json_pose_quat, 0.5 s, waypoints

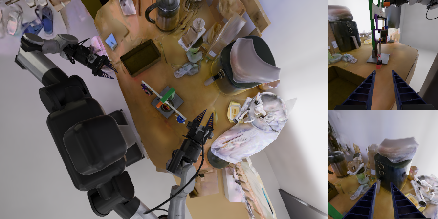R 488 -108 359, 80 57 -18, 59 -81 2, 32. L 159 296 165, 53 -85 -6, -85 -53 0, 38. Camera 281 -58 1347, 3 5 -100, 90 -44 1
{"right": {"position": [0.488, -0.108, 0.359], "rotation": [0.190, -0.730, -0.243, -0.610], "gripper": 0.032}, "left": {"position": [0.159, 0.296, 0.165], "rotation": [0.332, 0.638, -0.352, 0.599], "gripper": 0.038}}

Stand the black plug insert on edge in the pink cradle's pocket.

{"right": {"rotation": [0.190, -0.731, -0.243, -0.609]}, "left": {"position": [0.145, 0.306, 0.168], "rotation": [0.327, 0.627, -0.335, 0.623], "gripper": 0.039}}
